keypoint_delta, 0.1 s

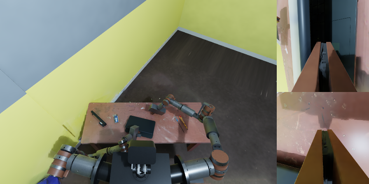R 154 1332 665, -30 95 13, 93 32 -21, 0. L 11 1305 461, 44 74 51, -21 64 -74, 0. Camera 1384, 1 82 57, 100 -1 0

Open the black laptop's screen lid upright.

R511499501500500502500500502 L501488505502500499501500499
